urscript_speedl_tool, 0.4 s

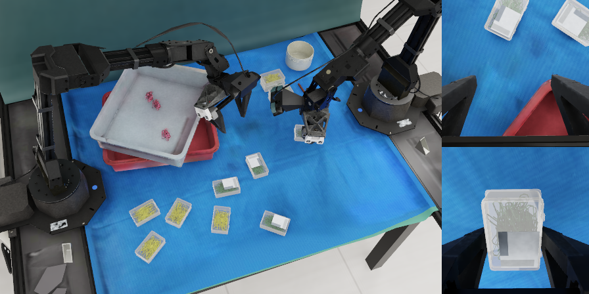R 246 971 719, -1 100 5, 7 -5 100, 41. L 37 890 699, 34 89 -30, -69 1 -72, 66. Camera 1039, 1 82 57, 100 -1 0

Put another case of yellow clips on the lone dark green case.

speedl(in_tool([0.072, 0.199, 0.002, -0.07, 0.06, -0.83]), a=5) # right
rq_move(139) # right
speedl(in_tool([0.057, 0.272, 0.022, -0.55, -0.02, 1.08]), a=5) # left
rq_move(0) # left
